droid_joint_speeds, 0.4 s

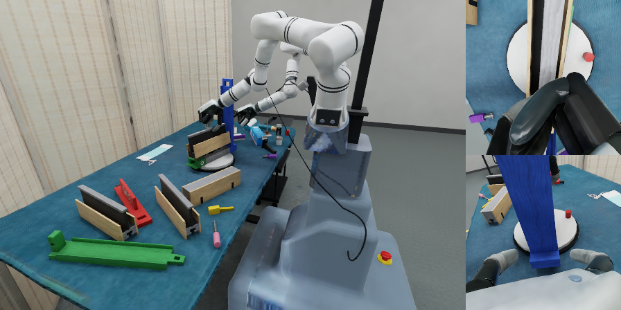R joints 55 -71 -9 -107 -32 65 27, 425 -202 138, 23 87 -43, 94 -32 -14, 67, tips -4 83 135, -13 139 153, -15 87 76, -34 79 72, -51 80 66. L joints -129 -95 14 -70 -65 41 73, 473 -20 149, -8 1 -100, 97 -21 -8, 8, tips 0 96 114, 21 110 146, 21 87 84, 37 78 73, 54 80 67. Camera 1 906 486, 34 -85 -40, -93 -37 -1

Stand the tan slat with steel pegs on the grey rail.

[0.00, 0.00, 0.00, 0.00, 0.00, 0.00, 0.00, 0.33, 0.000, 0.000, 0.000, 0.000, 0.000, 0.000, 0.000, 0.000, 0.000, 0.000, 0.000, 0.000, 0.000, 0.000, 0.000, -0.05, -0.10, 0.04, -0.24, 0.48, 0.32, -0.65, 1.00, 0.000, 0.000, 0.000, 0.000, 0.000, 0.000, 0.000, 0.000, 0.000, 0.000, 0.000, 0.000, 0.000, 0.000, 0.000]
